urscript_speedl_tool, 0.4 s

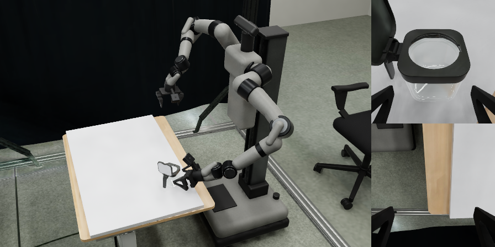R -86 1081 1762, -4 100 2, -95 -3 -32, 89. L -27 1196 1317, -81 42 40, 44 0 90, 89. Camera 1249, 0 56 83, 100 0 0

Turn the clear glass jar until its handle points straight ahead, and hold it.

speedl(in_tool([0.000, 0.000, 0.000, 0.00, 0.00, 0.00]), a=5) # right
rq_move(2) # right
speedl(in_tool([0.000, 0.004, 0.029, 0.00, 0.00, 0.00]), a=5) # left
rq_move(2) # left
